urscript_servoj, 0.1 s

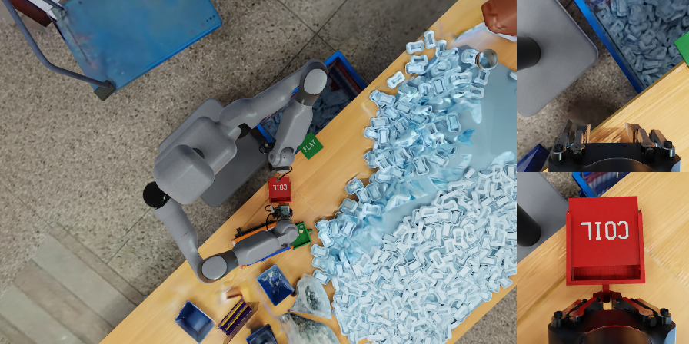R joints -141 -81 92 83 34 -9 -62, 402 95 23, -20 16 -97, 64 77 0, 9. L joints -76 -21 126 -141 60 -46 33, 266 203 44, 14 -12 -98, 62 78 -1, 49. Camera 153 167 2011, 3 -2 -100, 69 72 1
servoj([-2.4635, -1.4071, 1.6131, 1.4411, 0.6003, -0.1572, -1.0735]) # right
rq_move(229) # right
servoj([-1.3343, -0.3616, 2.2072, -2.4640, 1.0470, -0.7960, 0.5705]) # left
rq_move(113) # left

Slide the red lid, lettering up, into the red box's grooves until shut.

rq_move(255) # right
servoj([-1.2745, -0.4680, 2.1795, -2.4164, 1.0468, -0.7327, 0.5293]) # left
rq_move(109) # left
